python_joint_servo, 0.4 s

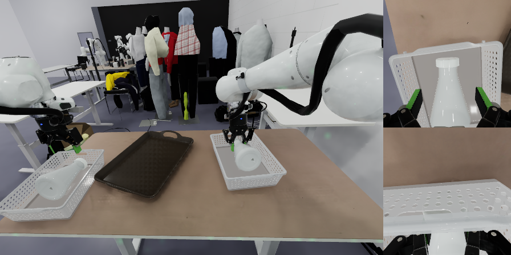R joints 12 38 7 -78 -2 101 13, 623 -215 29, -27 -3 -96, 11 -99 0, 49. L joints -5 -6 14 -131 1 127 13, 500 479 117, 2 0 -100, -5 -100 0, 88. Camera -15 -41 496, 88 5 -48, 3 -100 -5
right.servo_j([0.207, 0.658, 0.123, -1.364, -0.028, 1.763, 0.233])
right.gripper.move(0.049)
left.servo_j([-0.094, -0.108, 0.239, -2.286, 0.018, 2.223, 0.227])
left.gripper.move(0.088)

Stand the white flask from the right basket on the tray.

right.servo_j([0.182, 0.526, 0.143, -1.505, 0.015, 1.867, 0.146])
right.gripper.move(0.009)
left.gripper.move(0.089)
